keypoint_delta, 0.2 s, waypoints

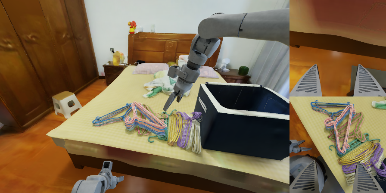R 157 374 548, -21 96 18, 71 3 70, 119. L -201 848 392, 1 86 50, 100 0 -1, 119. Base. Camera 748, 0 50 86, 100 -1 0

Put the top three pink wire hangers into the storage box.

R500500500500500500500500501 L500500500 B510503506
